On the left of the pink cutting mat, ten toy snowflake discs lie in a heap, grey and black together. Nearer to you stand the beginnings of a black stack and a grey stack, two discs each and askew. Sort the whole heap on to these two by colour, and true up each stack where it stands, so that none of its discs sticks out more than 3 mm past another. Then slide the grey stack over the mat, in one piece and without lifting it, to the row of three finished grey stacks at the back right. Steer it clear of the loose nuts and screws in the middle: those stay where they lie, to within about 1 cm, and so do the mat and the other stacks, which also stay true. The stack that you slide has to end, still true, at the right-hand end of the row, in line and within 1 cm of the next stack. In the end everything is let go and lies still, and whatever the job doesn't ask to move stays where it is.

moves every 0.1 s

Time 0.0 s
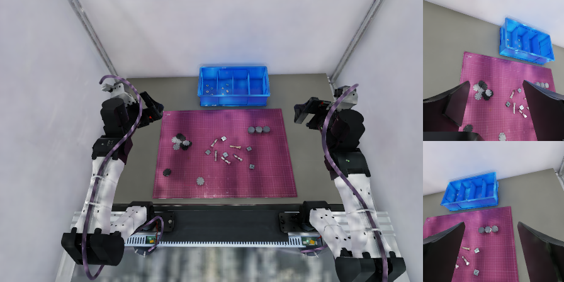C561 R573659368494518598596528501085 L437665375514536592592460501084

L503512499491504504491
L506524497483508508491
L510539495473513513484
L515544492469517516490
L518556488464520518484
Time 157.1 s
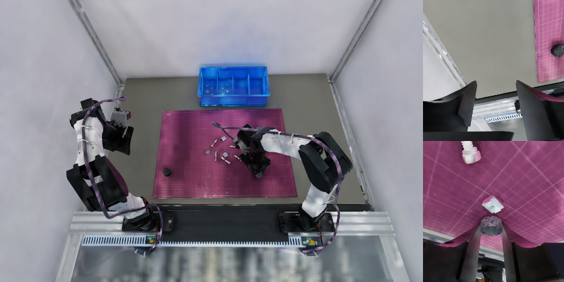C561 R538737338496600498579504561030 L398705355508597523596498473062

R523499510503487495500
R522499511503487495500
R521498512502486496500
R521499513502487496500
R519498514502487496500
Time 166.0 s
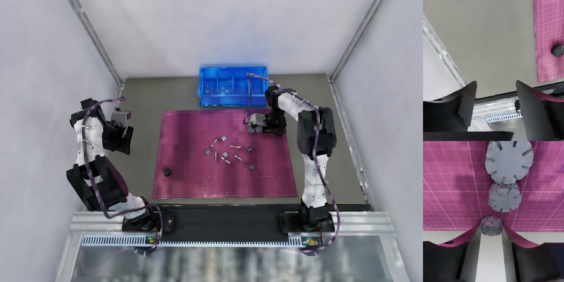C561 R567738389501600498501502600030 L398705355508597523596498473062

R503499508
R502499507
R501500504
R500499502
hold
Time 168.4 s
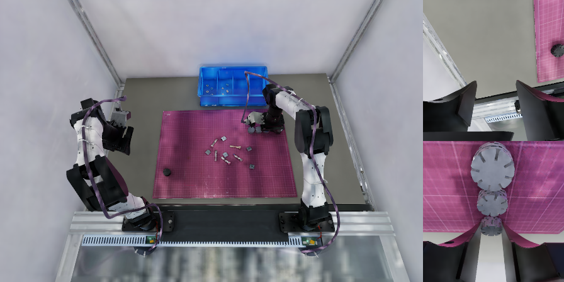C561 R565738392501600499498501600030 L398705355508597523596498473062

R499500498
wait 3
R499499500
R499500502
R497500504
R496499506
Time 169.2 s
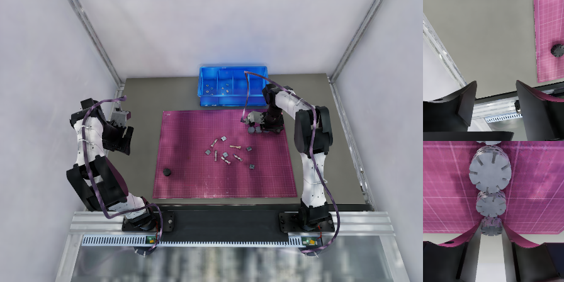C561 R564738392501600499499501600030 L398705355508597523596498473062

R495499507
R494499506
R494499506
R494498504
R496498503
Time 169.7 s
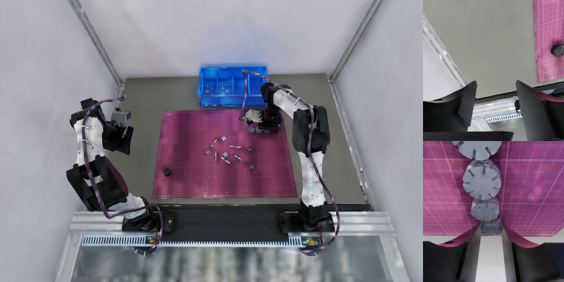C561 R562738394499600499500501600030 L398705355508597523596498473062

R498499502
R500499502
R501499502
R501498502
R501499502
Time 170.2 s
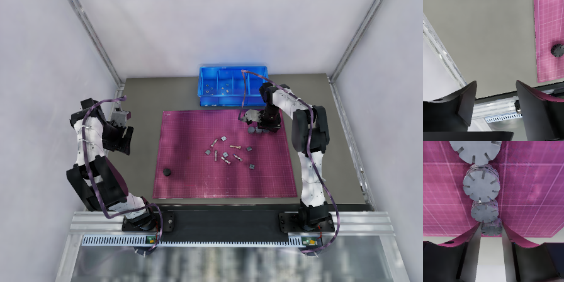C561 R561738394499600498500502600030 L398706355508597523596498473062

R501499501
R502499501
R502499501
R502499501
R502499501
R502499501
R502499501
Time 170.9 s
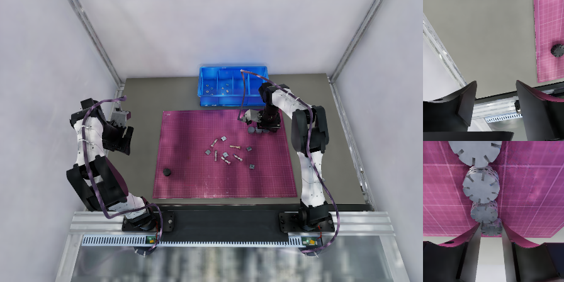C561 R561738394500600499499501600030 L398706355508597523596498473062

R502499501
R502499501500501500532
R502499501500501500532
R502499500500501500526
R502499500
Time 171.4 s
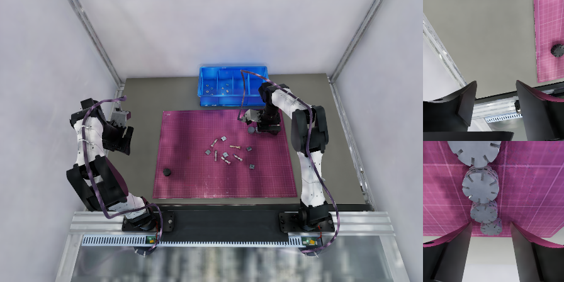C561 R561738394500600498499502600061 L398706355508597523596498473062

R502499500
R502499500
hold
R501494500
R501489500
R501480500
R501472500
R502462498
R504456495
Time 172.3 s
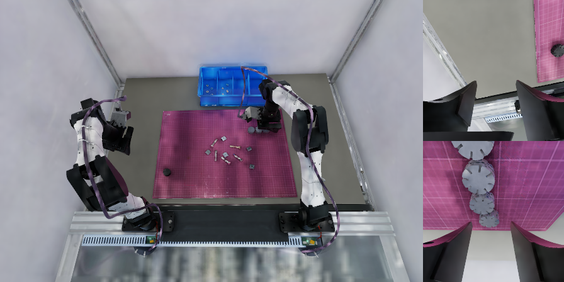C561 R561733395500600498499502600061 L398706355508597523596498473062

R509450488
R513444484
R515445482
R515447484
R511459489503499501500
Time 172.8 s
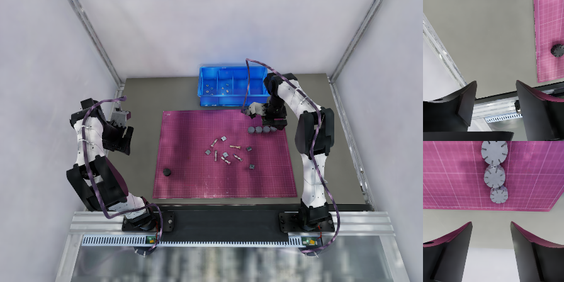C561 R564721391500600496501504600061 L398706355508597523596498473062

R507471492
R504480495
R503483497
R503483497503499500500
R503483498503499501500
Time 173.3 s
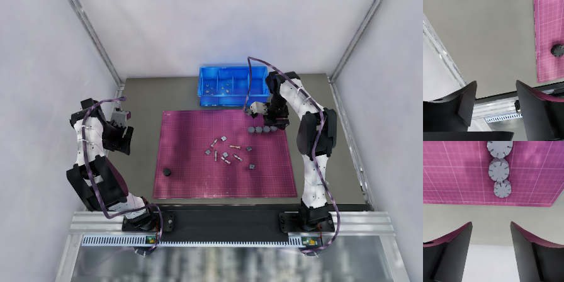C561 R565719390500600496500504600061 L398706355508597523596498473062

R503483498503499501500
R502487498
R501493499
hold
R499504499
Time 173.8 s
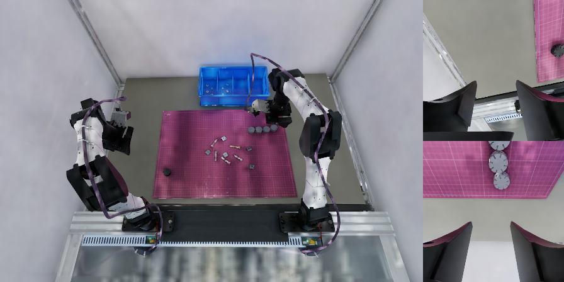C561 R566714390500600499499501600061 L398706355508597523596498473062

R499505500
R499505500
R499504500
R499504500
R499504500
R499504500
R499504500
R499504500
R494515503
R488527505
R483541507
R481551508
R483547507500501499500
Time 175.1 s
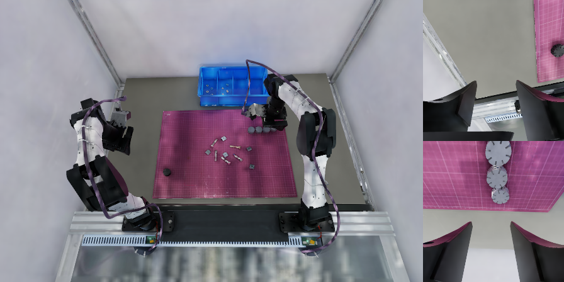C561 R563724391500600497497503600061 L398706355508597523596498473062

R487540507
R493524506502503499500
R496512506503503500500
R498506503502503499500
R498505501
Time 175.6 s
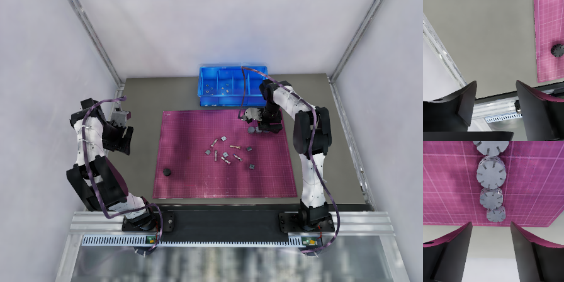C561 R561731393500600499498501600061 L398706355508597523596498473062

R499504499
R499504498
R499504498
R500504498
R501502499
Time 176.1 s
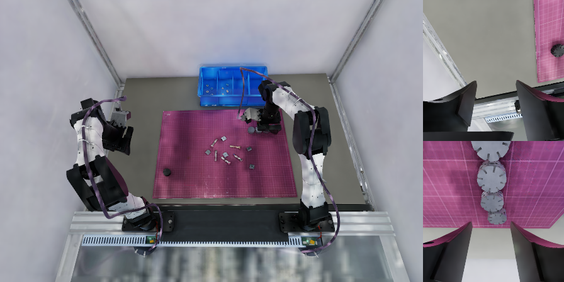C561 R560732392500600499500501600061 L398706355508597523596498473062

R502502500
R502501500
hold
hold
hold
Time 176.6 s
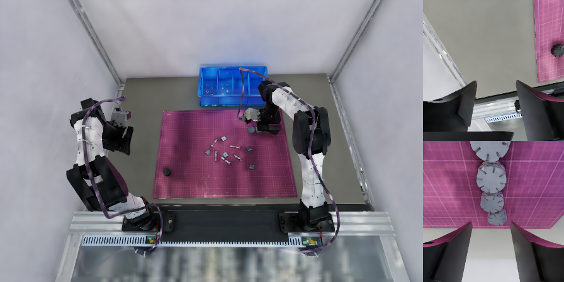C561 R560732392500600499500501600061 L398706355508597523596498473062

hold
R501505501
R501510502
R501513502
R501513502501499500500
R501510502
R501508503
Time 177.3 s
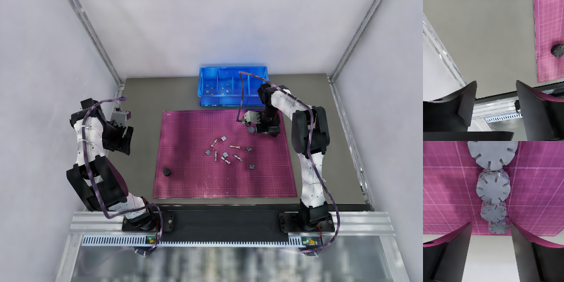C561 R560737392501600498500502600061 L398706355508597523596498473062

R500504505
R500503504
R500504503
R501505502
R501505502
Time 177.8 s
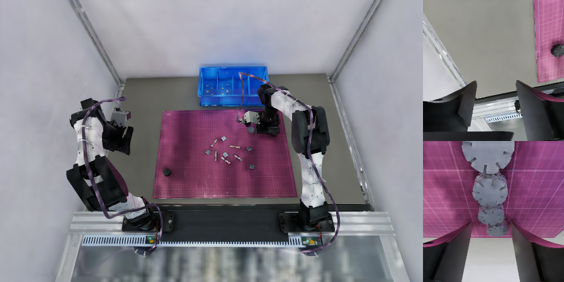C561 R560738392501600499500501600061 L398706355508597523596498473062

R501505501
R501505500
R501505500
R501505500
R501505500
R500505500
R499504500
R499504499
R499504499
R499504499
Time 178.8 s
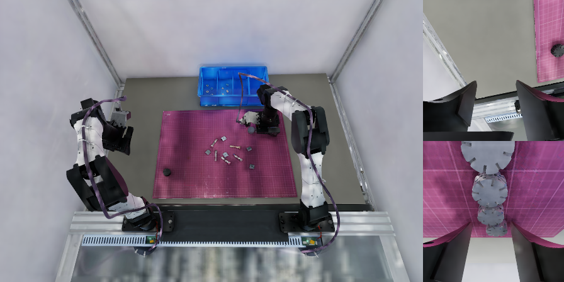C561 R560738392502600500500500600061 L398706355508597523596498473062

R499504499
R499504499
R499504499
R499505499
R499506499
R499505499
R499506499
R499506499
R499505499
R499505499
R499505500
R499505499
R499505499
R499506499
R499505499
R499505499
R499505499
R499506499
R499505499499500501464
R499505499499500501464
R499505497498499502474
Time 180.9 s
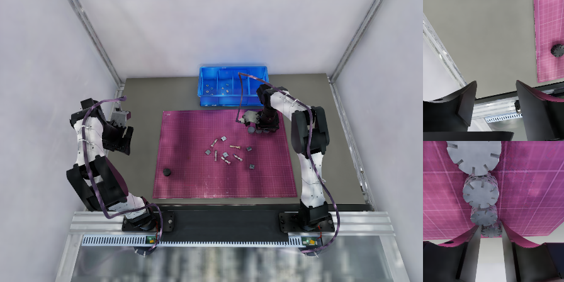C561 R560738395502600503499497600030 L398706355508597523596498473062

R499505492496500502500
R499505492496500501500
R499505492496500501500
R499505492496500501506
R499505492496500501500
R499505492496500501500
R499505492496500501500
R499505492496500502500
R499505492496500501500
R499505492496500501500
R499505492496500502500
R499505492496500501500
R499505492496500501500
R499505492496500501500
R499505492496500502500
R499505492496500501500
R499504492496500501500
R499504492496500501500
R499503491496500501504
R499502491496500501500
R499502491496500502500
R499502491496500501500
R499502491496500501500
R499502491496500501500
R499502491496500501500
R499502491496500501500
R499502491496500502500
R499502491496500501500
R499502491496500501500
R499502491496500501500
R499502491496500501500
R499502491496500501500
R499502491496500502500
R499502491496500501500
R499502491496500501500
R499501490496500501500
R499500489496500501500
R499499488496500501500
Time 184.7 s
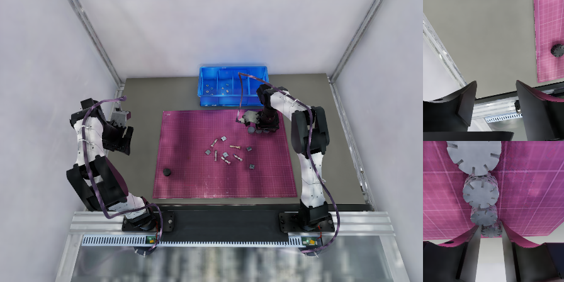C561 R560738395502600504499496600030 L398706355508597523596498473062

R499498487496500501500
R499498487496500501500
R499498487495500501500
R499499488495500501500
R499500488495500501500
R499501489495500501500
R499502490495500501500
R499502490495500501500
R499502490495500501500
R499502490495500501500
R499502490495500501500
R499502490495500501500
R499502490495500501500
R499502490495500501500
R499502490495500501500
R499502490495500501500
R499502490495500501500
R499502490495500501500
R499502490495500501500
R499502490495500501500
R499500490495500501500
R499498490495500501500
R499495490495500501500
R499493490495500501500
R499493490495500501500
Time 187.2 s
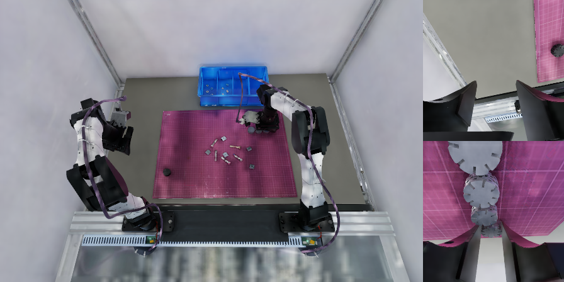C561 R560738394502600504499496600030 L398706355508597523596498473062

R499493490495500501500
R499496491496500501500
R499498492496500501500
R499499493496500501500
R499501493496500501500
R499501494496500501500
R499501494496501501500
R499501494496501501500
R499501493496501501500
R499501494496501501500
R499501494496501501500
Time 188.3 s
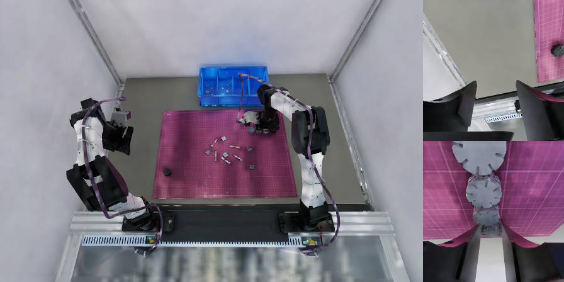C561 R560738394502600503498497600030 L398706355508597523596498473062

R499501494496500501500
R499501494497500501500
R499501494
R500501496
R500501496
R500501496
R499501496
R500501496
R500501496
R500501496
R500501496
R499501496
R500501496
R500501495
R500501493
R500501492
R500501491
R500501492
R500501492
R500501492
R500501492
R500501492
R499501492
R500501492
R500501492
R500501492
R500501492
R500501492
R500501492
R500501492
R499501492
R500501492
R500499491
R500497491
R500496490
R500494490
R500494490
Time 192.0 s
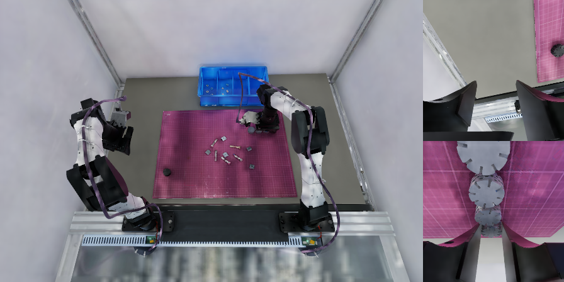C561 R560738393502600501498499600030 L398706355508597523596498473062

R500494490
R500496492
R500498493
R500500495
R500501496
R500501496
R500501496
R500501496
R500501496
R500501496
R500501496
R500501496
R500501496
R500501496
R500501496
R500501496
R500501496
R500501496
R500501496499500500532
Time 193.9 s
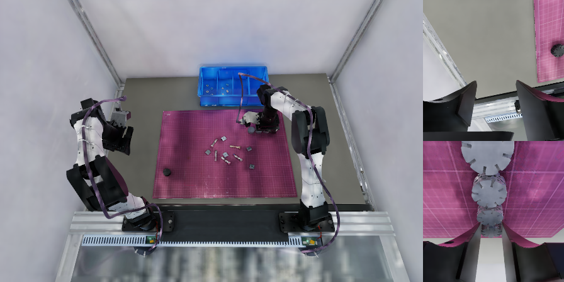C561 R560738392501600500498500600033 L398706355508597523596498473062

R500501496499500500532
R500501498500500500525
R500502508505500500500
R500503510506501500500
R500503510506501500500
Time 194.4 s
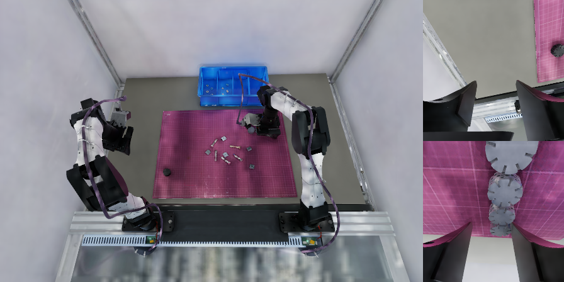C561 R560737389501600496498504600061 L398706355508597523596498473062

R500502510505501500500
R501497510505500500500
R501492510505500500500
R501484510505500500500
R502475510505501500500
R503463509505501500500
R505452509506500500500
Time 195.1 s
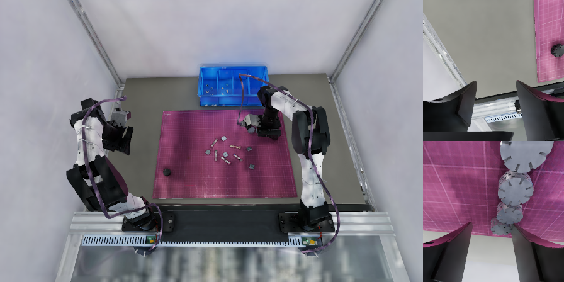C561 R560736386500600490498510600061 L398706355508597523596498473062

R509441512509500499500
R512434511512500499500
R514434509513500499500
R514435509515499499500
R510447514516499499500
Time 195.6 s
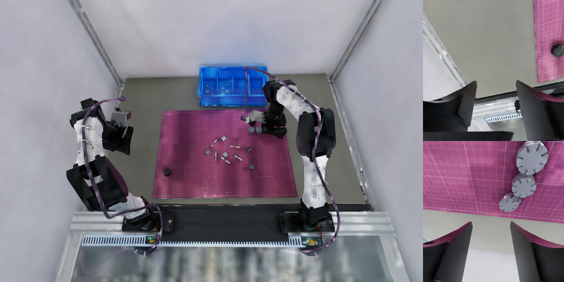C561 R563725382500599487501513599061 L398706355508597523596498473062

R507459518515498499500
R505468520514498499500
R504472521514498499500
R504473522514498499500
R504473523515498499500
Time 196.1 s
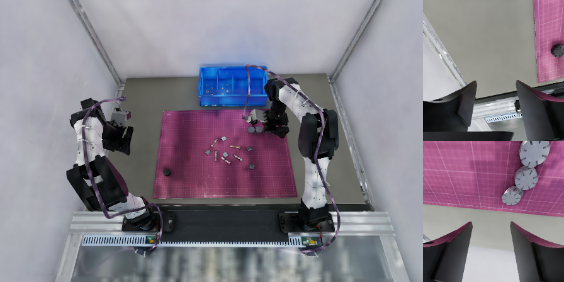C561 R564722381500599488500512599061 L398706355508597523596498473062

R503474522514499499500
R503477520513499498500
R503485515509500498500
R502497507504500498500
R502505502
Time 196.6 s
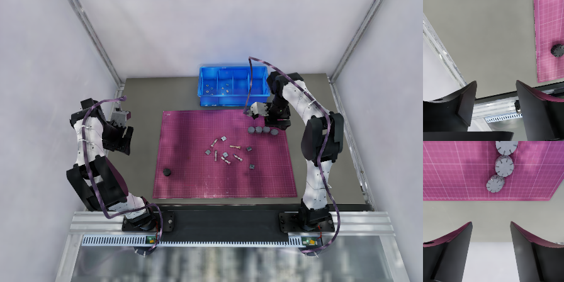C561 R564714387500600501499499600061 L398706355508597523596498473062

R501507499
R500507498
R499507497
R499507497
R499506497
R500506497
R500506497
R499506497
R500505498
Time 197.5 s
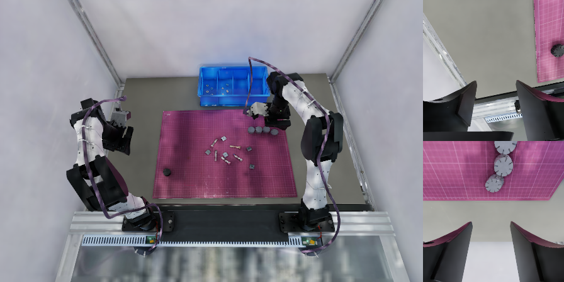C561 R565715387500600501499499600061 L398706355508597523596498473062

R500504498
R500502498
hold
hold
hold
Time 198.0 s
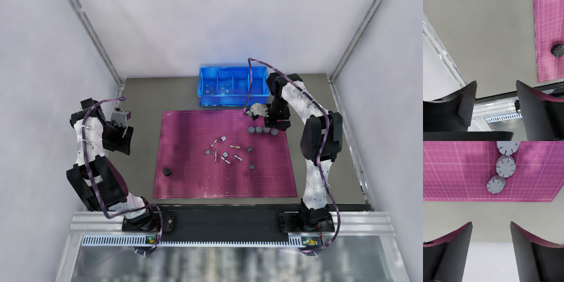C561 R565716387501600499499501600061 L398706355508597523596498473062

hold
R495509506501500500508
R490519512501500500508
R487531516502500500514
R486540518502501500509
R486536515503501500507
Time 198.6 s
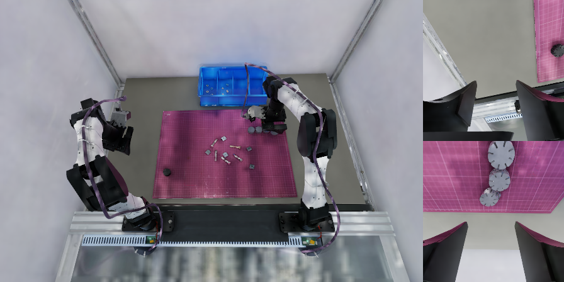C561 R563725390501600499498501600076 L398706355508597523596498473062

R489530513503501500500
R493517509503501501500
R496507507503501501500
R497501505503501500500
R498499503
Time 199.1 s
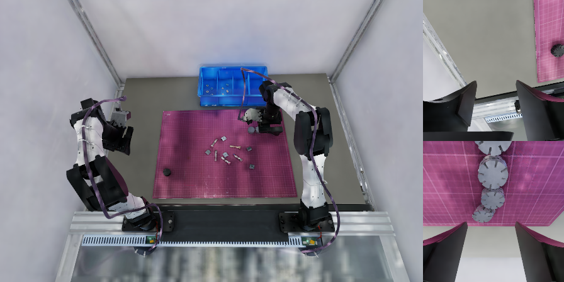C561 R561731392501600501498499600077 L398706355508597523596498473062

R498499502
R498499501
R498498501
R498498500
R499498500
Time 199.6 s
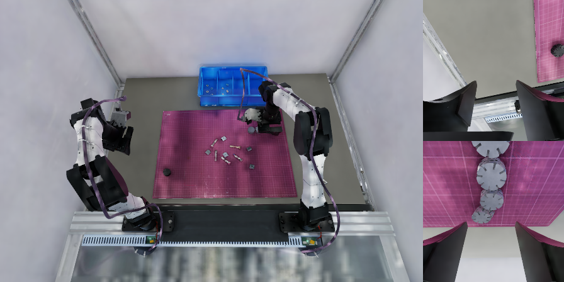C561 R560732392501600501499499600077 L398706355508597523596498473062

hold
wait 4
R500503501
R500507501
R500510501
R500510501
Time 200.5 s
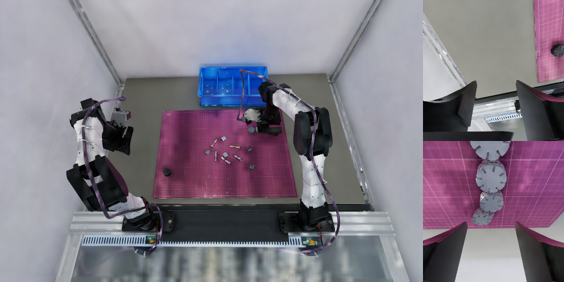C561 R560733392501600502499498600077 L398706355508597523596498473062

R500510501
R500511502
R500512500
R500512500
R501513499
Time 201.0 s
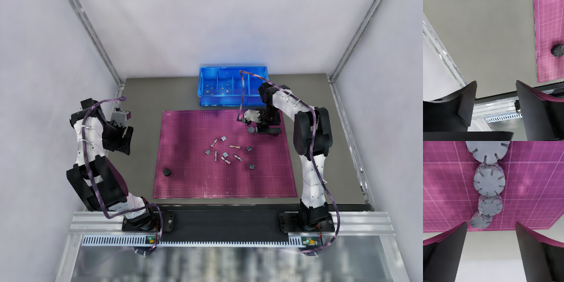C561 R560734393501600503499497600077 L398706355508597523596498473062

R501512499
R501512499
R501511499
R501510499
R501510499
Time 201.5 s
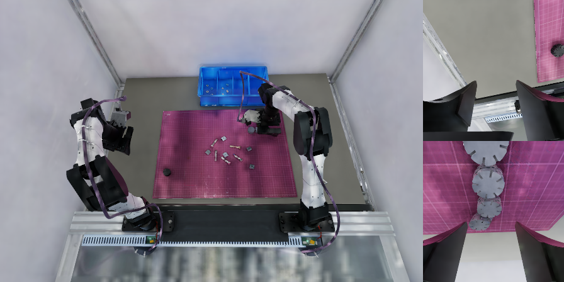C561 R560735393500600504499496600077 L398706355508597523596498473062

R501510498
R501510498
R501508498
R501505499
hold
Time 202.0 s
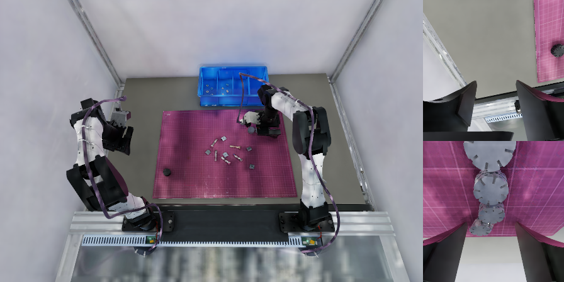C561 R560737392501600502499498600077 L398706355508597523596498473062

hold
hold
R500500501
hold
hold
hold
hold
hold
R499501501
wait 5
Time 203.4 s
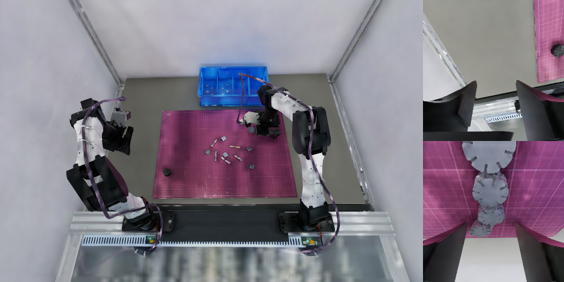C561 R560738392501600502499498600077 L398706355508597523596498473062

R500499500500500500460
R500499500500500500460
R500499500500500500460
R500499500500500500487
R500499500500500500491
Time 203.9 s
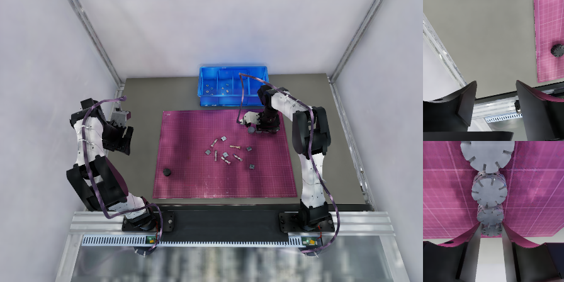C561 R560738393501600502499498600030 L398706355508597523596498473062

hold
hold
hold
R500499501500500501506
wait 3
R499499500500500500540
R499499501500500500540
R499499501500500500532
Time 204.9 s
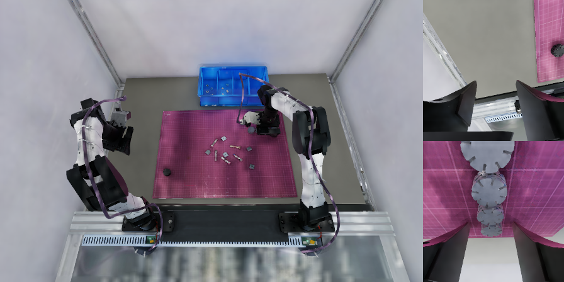C561 R560738393501600502499498600069 L398706355508597523596498473062

hold
hold
R500501498
R500501498
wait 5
R500496500
R500492500
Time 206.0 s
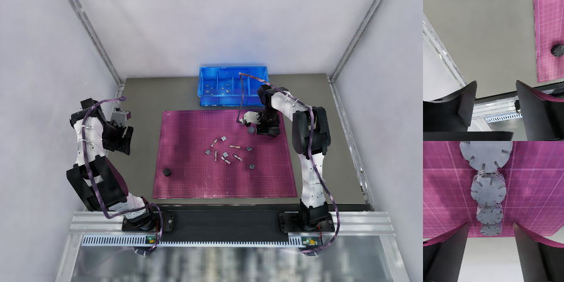C561 R560737393501600502499498600071 L398706355508597523596498473062

R500486500
R500481501
R500476500
R500472500
R500468499
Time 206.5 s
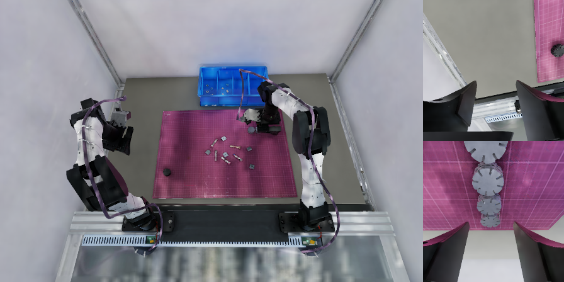C561 R560733393501600501499500600071 L398706355508597523596498473062

R501465499
R505459499
R510453498
R514453498
R518455497
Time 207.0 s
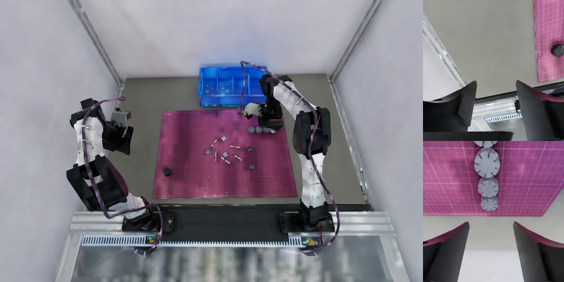C561 R561724394502600500499501600071 L398706355508597523596498473062

R516464496
R511472496
R504478497503499501500
R501481499504498501500
R501481501504499501500
